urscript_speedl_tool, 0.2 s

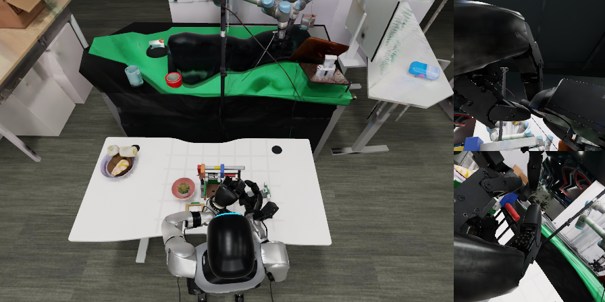R 65 910 457, -56 -63 54, 49 27 83, 28, tips -9 70 128, 0 108 126, -44 50 62. L 48 897 465, 48 24 84, -65 75 15, 11, tips -14 -78 124, -12 -99 123, -52 -47 58. Camera 1138, -1 82 57, 100 1 0

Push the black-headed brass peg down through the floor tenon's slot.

speedl(in_tool([0.002, -0.001, 0.027, 0.00, 0.00, 0.00]), a=5) # right
rq_move(193) # right
set_thumb([0.000, 0.000, 0.000]) # right
set_index([0.000, 0.000, 0.000]) # right
set_middle([0.000, 0.000, 0.000]) # right
speedl(in_tool([0.000, 0.000, 0.000, 0.00, 0.00, 0.00]), a=5) # left
rq_move(255) # left
set_thumb([0.000, 0.000, 0.000]) # left
set_index([0.000, 0.000, 0.000]) # left
set_middle([0.000, 0.000, 0.000]) # left
